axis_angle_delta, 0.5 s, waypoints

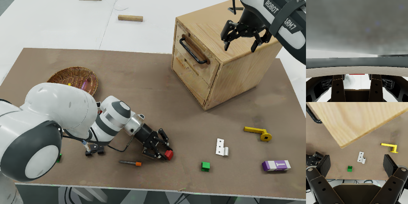R 560 -271 387, 2 3 -100, -1 -100 -3, 88. L 322 -48 13, -47 -78 -42, 85 -52 1, 44. Camera -2 -3 862, 57 3 -82, 5 -100 0

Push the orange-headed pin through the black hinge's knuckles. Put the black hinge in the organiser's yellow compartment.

right position: -1.1 1.1 -1.1; rotation: 0.34 -0.13 0.93 2.8
left position: 0.5 1.2 1.1; rotation: -0.55 0.56 -0.63 0.8
